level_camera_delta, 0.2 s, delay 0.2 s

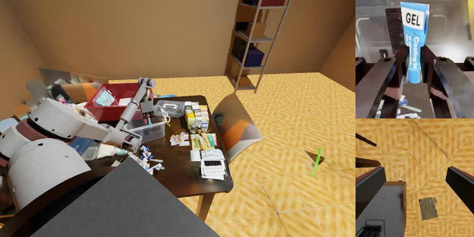R 555 641 -12, 15 96 23, 77 3 -63, 78. L -215 714 764, 1 100 -1, 96 0 29, 13. Base. Head 40 41. Camera 806, -1 67 75, 100 2 0

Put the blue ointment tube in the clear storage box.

R500500500500500500500 L500556499500500500495 E499499
